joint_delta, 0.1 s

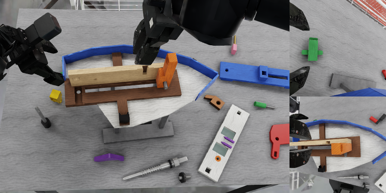R joints -115 -27 109 -92 123 -48 -54, 497 -51 300, -2 26 -97, -100 -8 0, 22. L joints -62 29 -74 -59 28 31 -43, 615 150 53, 27 -44 -86, -92 -37 -10, 84. Camera 153 3 867, 40 -10 -91, -6 -99 8

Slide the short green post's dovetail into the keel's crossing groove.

R500500500500500500500501 L502483496535494479491501
